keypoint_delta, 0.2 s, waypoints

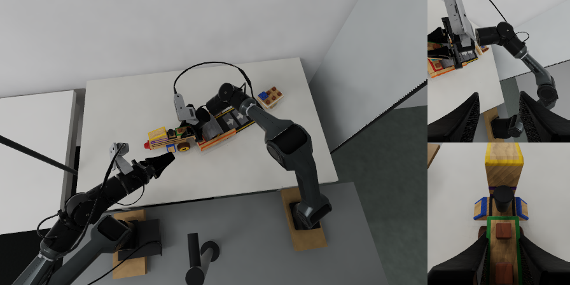R -127 801 362, -65 74 -17, -27 -2 96, 31. L -140 601 191, 72 32 61, 50 -85 -15, 49. Camera 908, -2 93 37, 100 2 0

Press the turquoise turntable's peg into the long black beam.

R500497497493499527509500467 L500500500497504501502496500
